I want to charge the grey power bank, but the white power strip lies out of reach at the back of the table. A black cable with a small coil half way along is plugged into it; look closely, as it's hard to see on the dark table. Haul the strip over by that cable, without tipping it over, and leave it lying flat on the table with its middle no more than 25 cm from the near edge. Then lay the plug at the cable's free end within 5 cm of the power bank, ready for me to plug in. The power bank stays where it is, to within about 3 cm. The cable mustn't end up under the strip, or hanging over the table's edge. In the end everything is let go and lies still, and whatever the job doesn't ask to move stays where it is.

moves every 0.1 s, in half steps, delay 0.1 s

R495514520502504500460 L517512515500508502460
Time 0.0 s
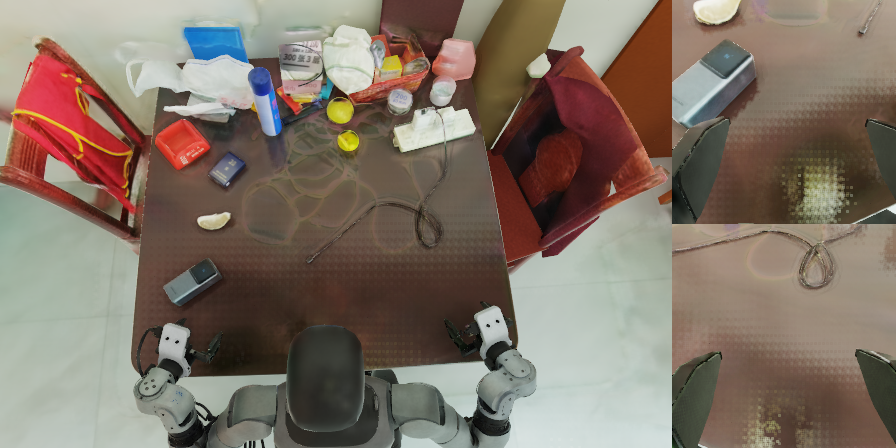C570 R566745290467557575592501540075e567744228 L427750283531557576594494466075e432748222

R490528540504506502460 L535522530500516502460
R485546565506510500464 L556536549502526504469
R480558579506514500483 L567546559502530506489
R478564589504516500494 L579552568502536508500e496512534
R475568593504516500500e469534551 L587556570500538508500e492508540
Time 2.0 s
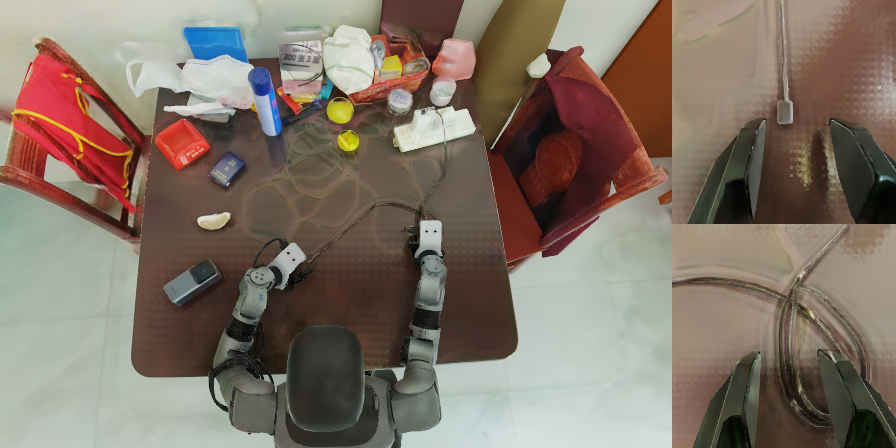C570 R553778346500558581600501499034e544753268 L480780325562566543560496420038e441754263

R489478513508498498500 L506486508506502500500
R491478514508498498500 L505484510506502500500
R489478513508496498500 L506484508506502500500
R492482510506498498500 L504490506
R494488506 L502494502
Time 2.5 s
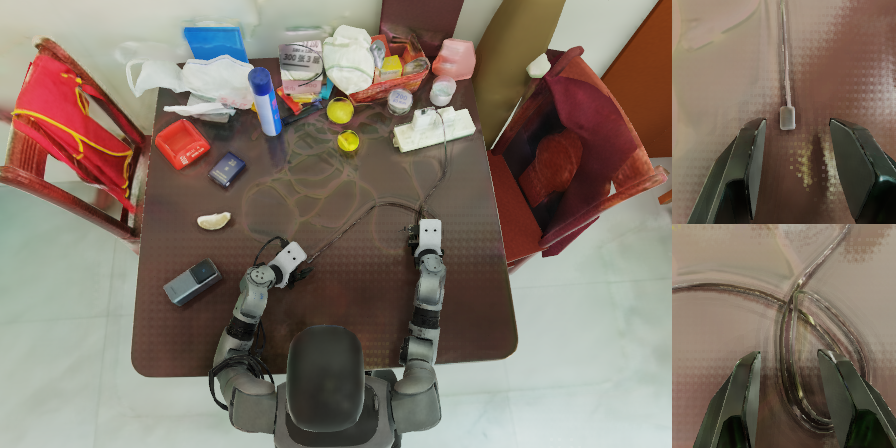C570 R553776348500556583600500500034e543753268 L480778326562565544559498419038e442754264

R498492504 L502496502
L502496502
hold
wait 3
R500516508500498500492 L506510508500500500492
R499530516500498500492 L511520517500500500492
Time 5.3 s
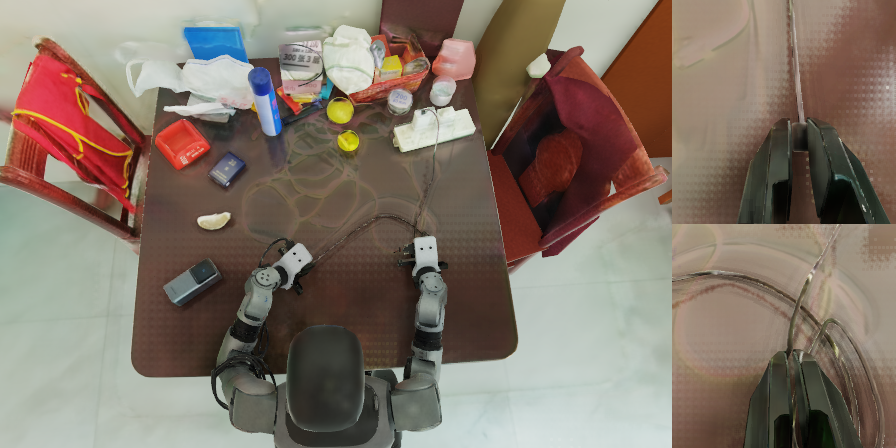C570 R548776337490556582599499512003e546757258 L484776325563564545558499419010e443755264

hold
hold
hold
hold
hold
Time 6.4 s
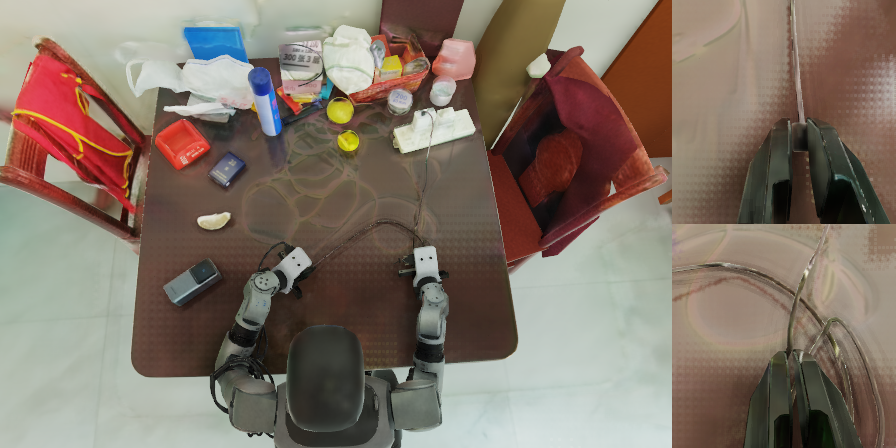C570 R547776327487556582599498517003e547758248 L484776322564563544557499418010e442756261

R469496396500484502498 L510496464502506496492
R473494393502484502498 L512494461504506496492
R477490393504484502498 L512492459504508496492
R485486395504484502498 L512492459504508496492
R493486398502484502498 L514494459504508496492
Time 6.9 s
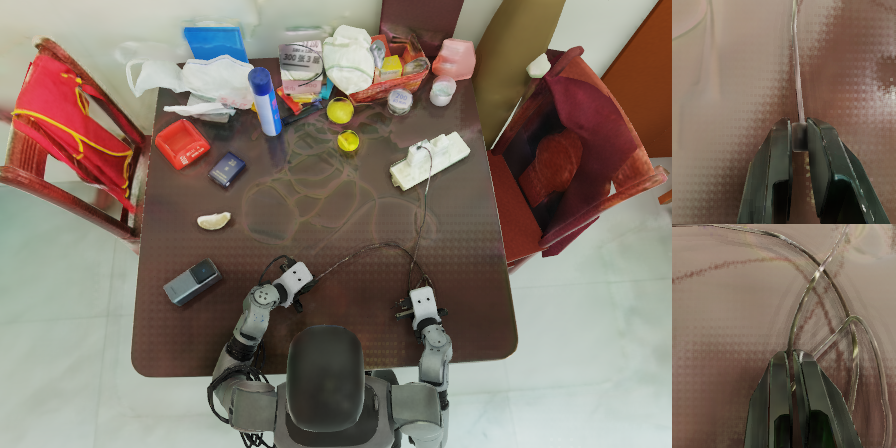C570 R543777302478557579596499528003e546754224 L486776313568560541553498415009e440758254

R499486394500484500498 L516494459504508496492
R503488390500484500498 L514494459504508498492
R506492384498486500498 L518494459502510498492
R508490384500488498498 L520496457502510496492
R512496384496492498498 L526498453502510496492
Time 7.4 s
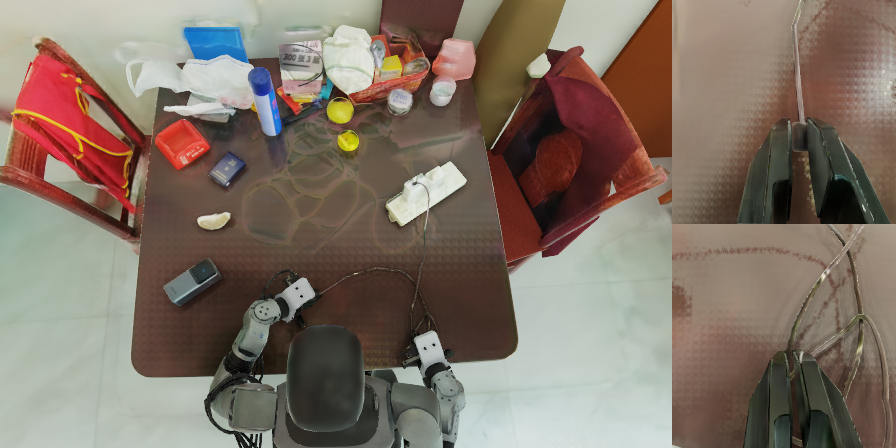C570 R544775276469560574593500538003e539738202 L489775303572558538547498412009e439758248

R512498386496494496498 L529498449502512496492
R520498383496498496498 L533496450504514496492
R526502375494502496498 L535498448502514496492
R535502368490506496498 L535498450502512498492
R539504364488508495498 L532500452502512498492
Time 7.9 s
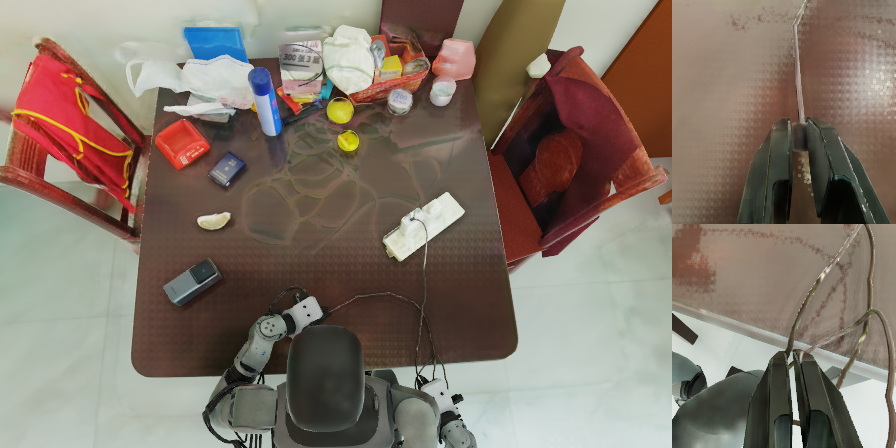C570 R547775252468561572591500541003e530723195 L496774292577555531539498408009e439759242

R542502370488510495498 L530500457502510498492
R544502378488512495498 L528500461502510498492
R537500402488512493498 L521500473502508498492
R532498421490510494498 L515502479
R521498449492508496498 L509502488
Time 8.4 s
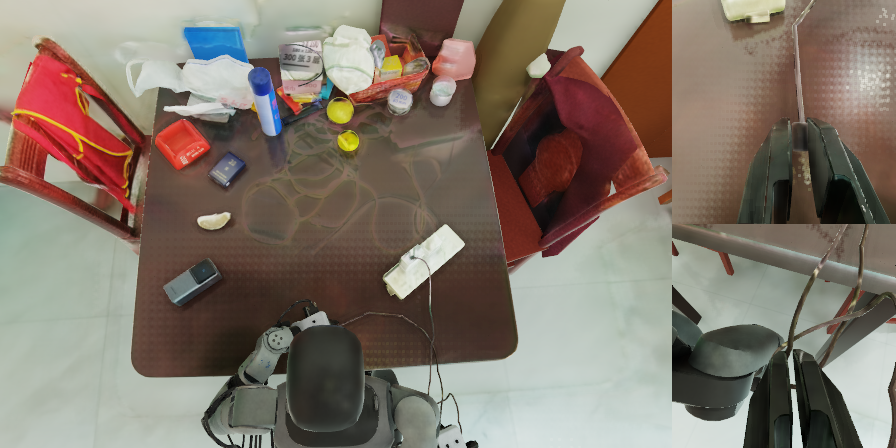C570 R553776232471564571592500539003e529720194 L501774286580554527533498405009e439759239

R516498465492508498498e508484496 L504502492
R511496475492506498498e504482496 L502502496
R509498476492506498498 L502502496
R509498478492508498498 L502504496
R509498476492508498498 L502504496
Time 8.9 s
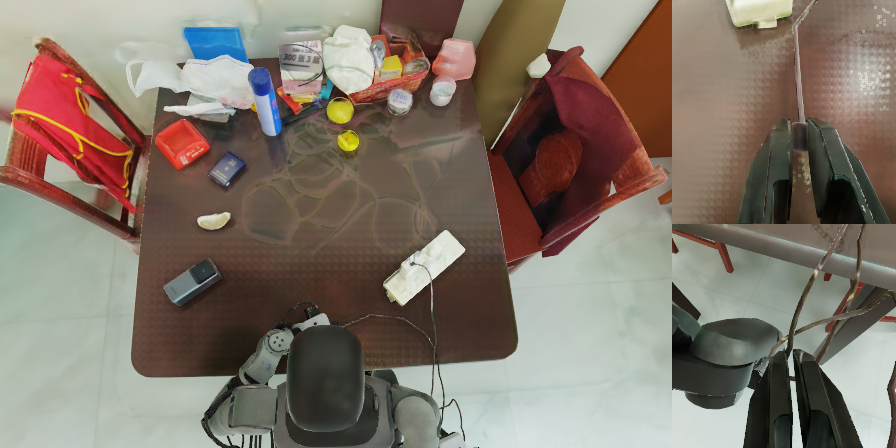C570 R553775230471564571592499539003e530719194 L501774285580553527532499405009e439759238

R509498482494506498498
R507500488496504498498
R502500494
hold
hold
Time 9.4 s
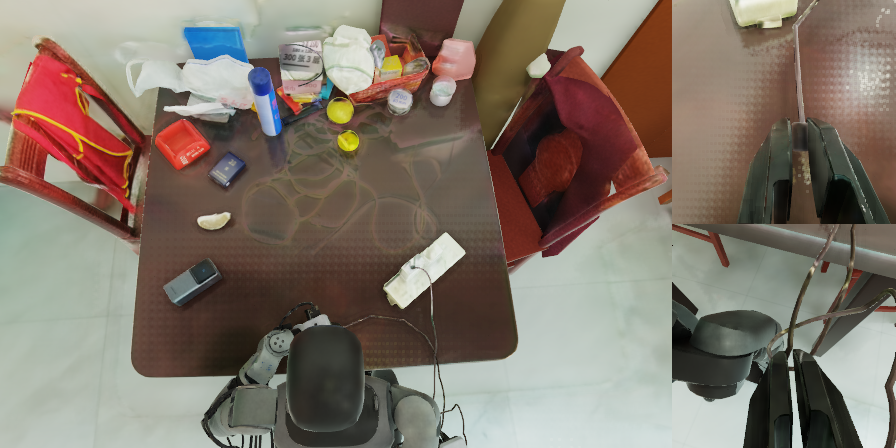C570 R554775228473566570593499536003e530718194 L501774285580554527532499405009e439759238

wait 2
R497488518500498502498 L492500504
R496476540502494502498 L482498505500498502492
R490468574504490504498 L470496509500494502492
R487464599508488504498 L461496510498494502492
R482470617510488506498 L453494514498492504492
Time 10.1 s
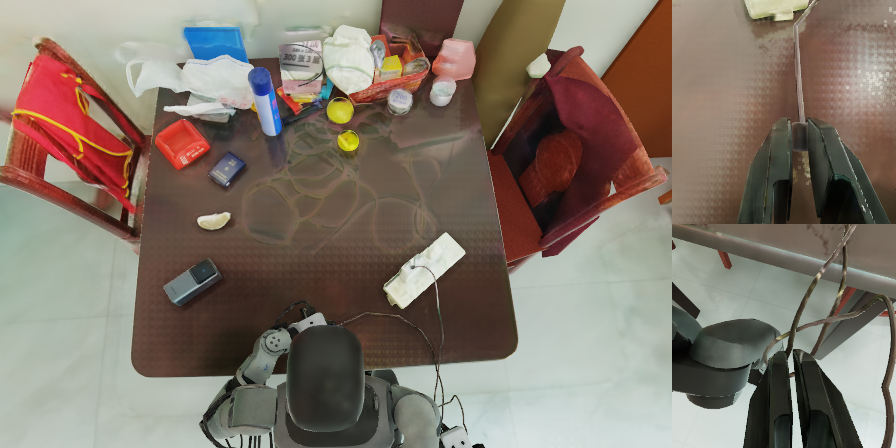C570 R554771237470566569592500540003e532716194 L497774286578555530536499407009e438758236

R480478625510490506498 L449494518498490504492
R477498641512492507498 L441496519498488506492
R474512655512494507498 L437494521498486506492
R475532641510496506498 L433496523496484506492
R476542619506498504498 L431496523496484506492
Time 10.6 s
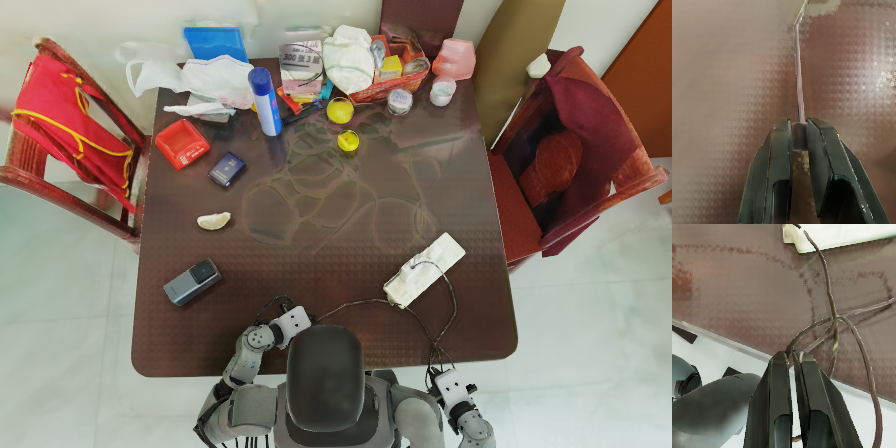C570 R551771268464559572589499545003e544722197 L484773291573559536545499411009e435755234

R482552587 L429498523496482508492
R485556569502500502498 L431498525496482508492
R490538538500500502532 L431498527494480508492
R491516518500498502532 L427500526492478510492
R496484500502496502523 L423500528489474511492
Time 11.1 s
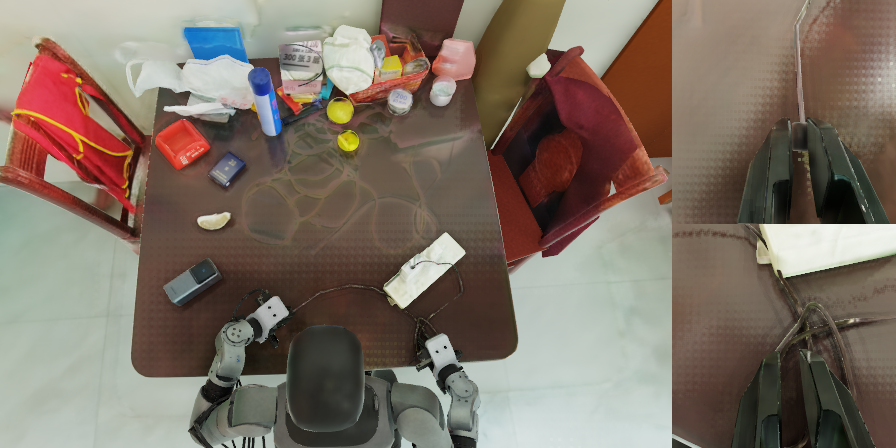C570 R549780280464559573590501544028e553735204 L469774296563565543557499418009e432753234

R498466496504494502506 L420500530489472511492
R504438492508494502500 L416502532487472511492
R504418494510492502500 L412506532487474511492
R514416501510492502532 L406508533487474511492
R521422511510492502532 L402510535487472511492
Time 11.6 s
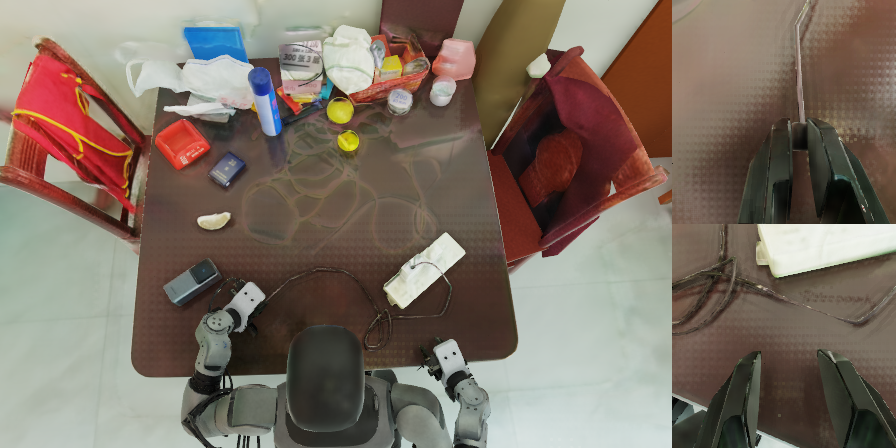C570 R553771276464559572590501544046e554729202 L452775302548574547571498430009e428750239

R545430518510494502519 L404510535488474509492
R563432519508496502500 L406512533490474509492
R579438520506500502500 L421514528492480508492
R581442520508500502500 L435514523494486508492
R565454519508500502500 L451516520496490506492
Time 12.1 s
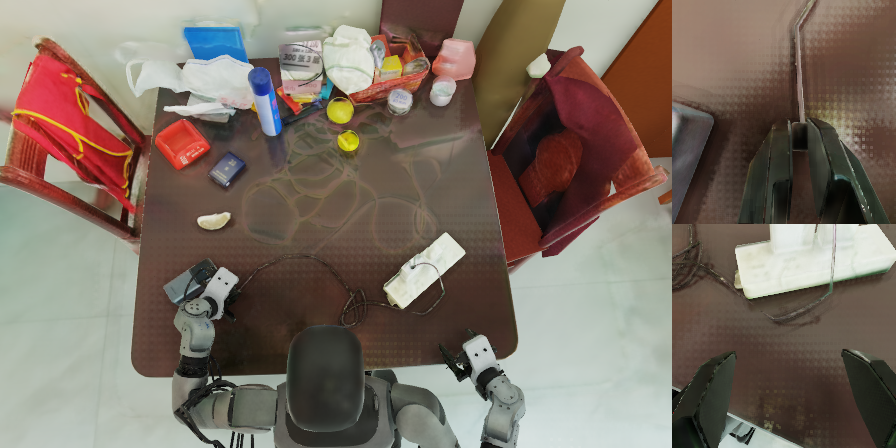C570 R569758278462557573589501546064e561724204 L435779308537580547581497442009e425746244

R549464516508500502500 L459518518498492506492
R523476513506498502500 L463520512498492506492
R509482510506498500500 L469516511500494504492
R500488510506496500500 L478508507500494504514
R497488512506496498500 L482500505500494504512
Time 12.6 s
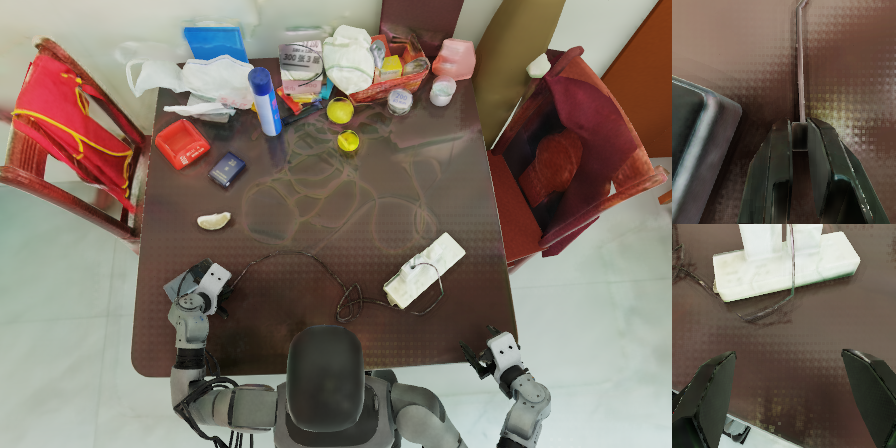C570 R574755279462556574589502545064e564723207 L431784310534582546583497444016e425746246

R495490512506496500500 L488494505502496502509
R495490512506496498500 L490492505
R496492508 L490492505
R498494504 L490492505
R498496504 L492492504
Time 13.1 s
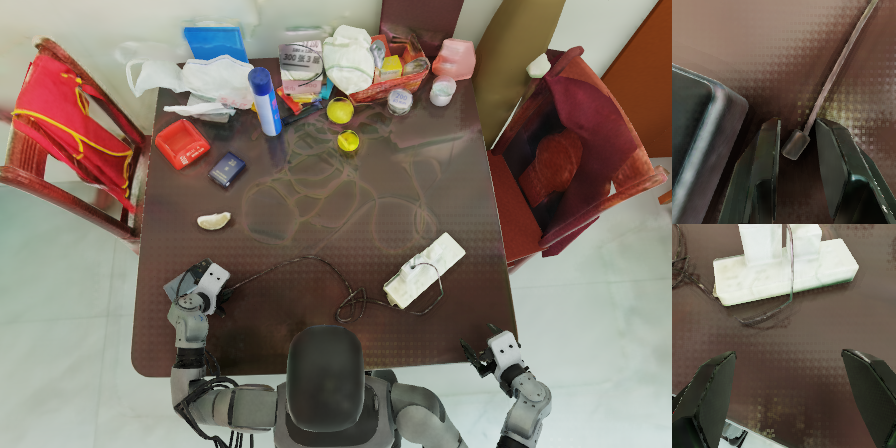C570 R574754280461555574589500546064e564723207 L430784310534582546583497444020e425746246

L496494504
L498494504
L500496502
hold
hold
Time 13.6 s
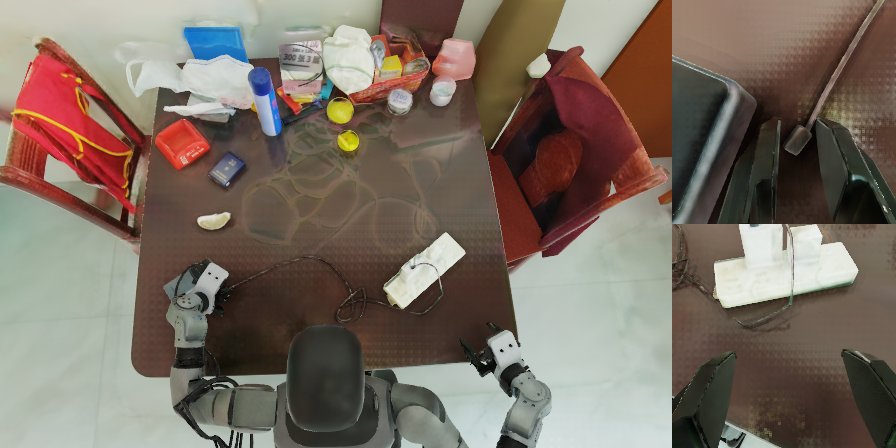C570 R574754280461554574589500546064e565724207 L429783311533582547583498445020e425746246

hold
hold
L498488498
L496476498
L496458494
L500444492
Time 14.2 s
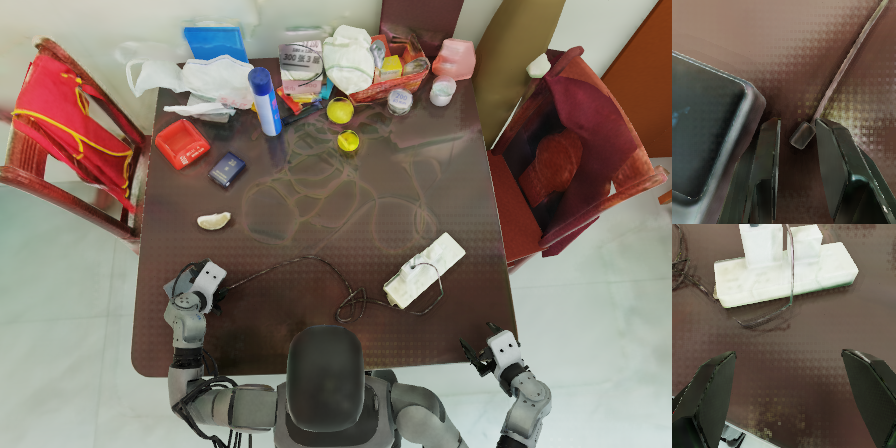C570 R574754280461554574589500546064e565724207 L428779310531582547584500445020e424744245

L507418482504500494500
L511402473508498490500
L516400453515494487529
L519406437519492483529
L519426437519490485516
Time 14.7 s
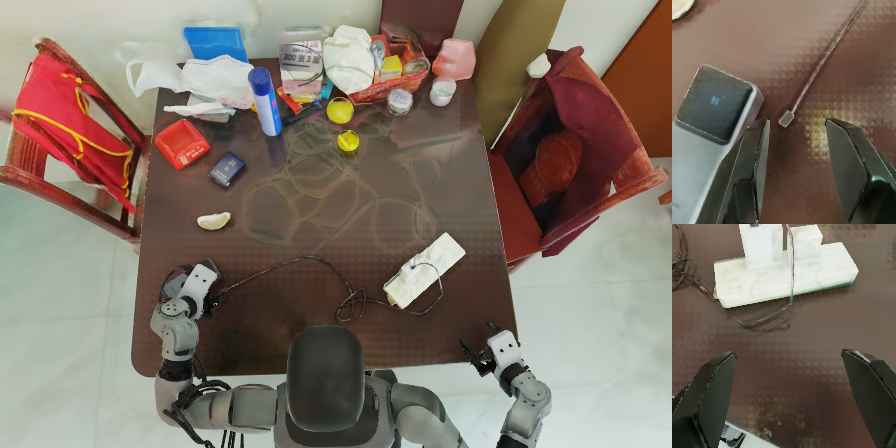C570 R574754280461554574589500546064e565724207 L429761303534577554585499448047e421739241

L517438445519492487500
L512464467512496493500
L505484484504498494500
L502498496
L502504496
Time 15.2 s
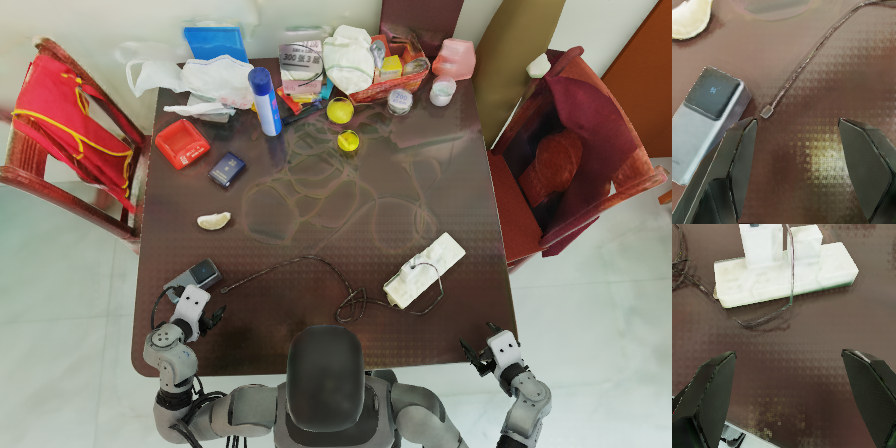C570 R574754280461554574589500546064e565724207 L431752296535571562587500451049e422740235

L502504496
L502504496
L502504498
L500504498
hold
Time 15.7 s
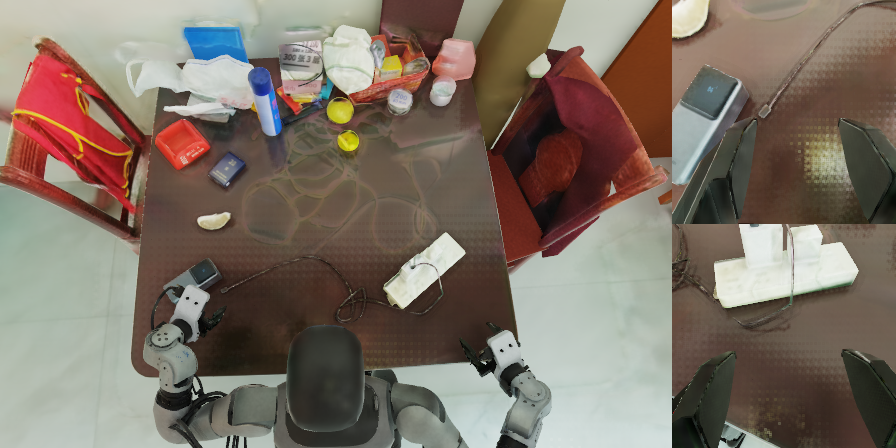C570 R574754280461554574589500546064e565724207 L431752296535571561587499451049e422740235

hold
hold
hold
hold
hold
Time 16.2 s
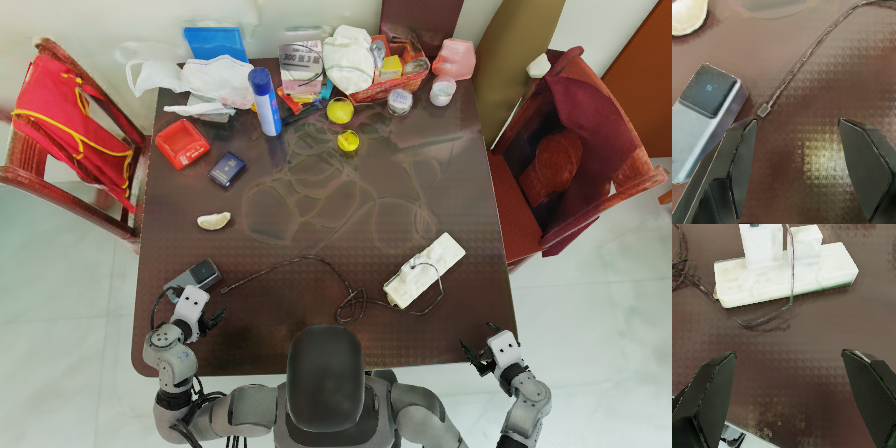C570 R574754280461554574589500546064e565724207 L431753296536571561587499451049e422740235

hold
hold
hold
hold
hold
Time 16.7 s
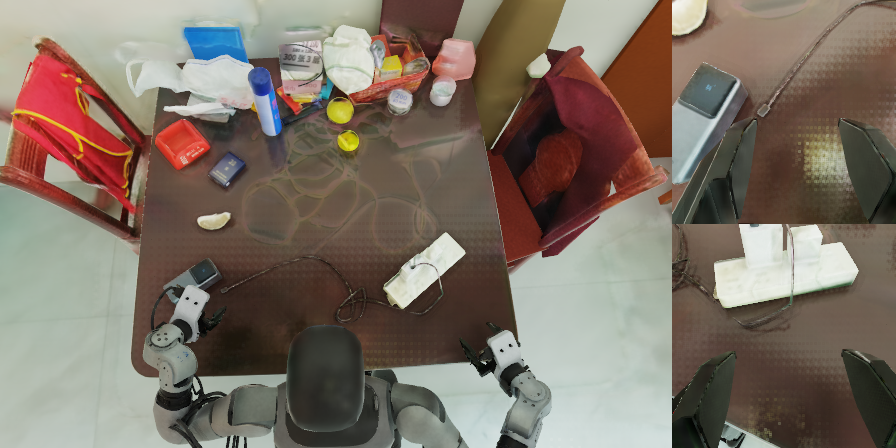C570 R574754280461554574589500546064e565724207 L431753296536571561587498451049e422740235

hold
hold
hold
hold
hold
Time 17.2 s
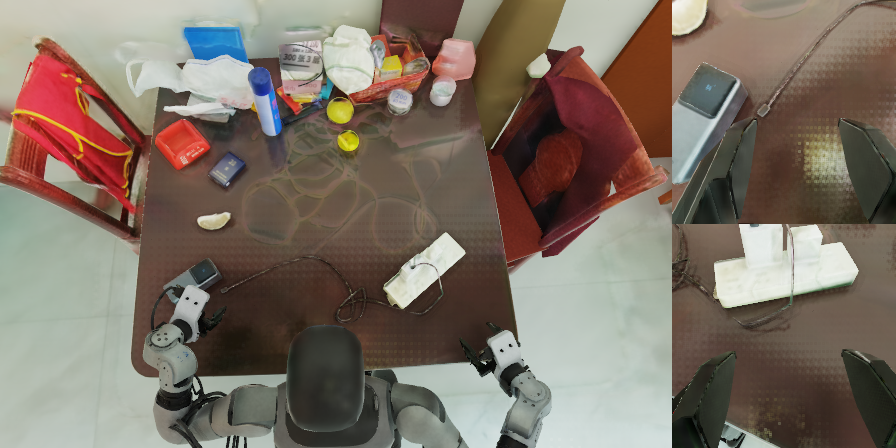C570 R574754280461554574589500546064e565724207 L431753296536571561587498451049e422740235

done
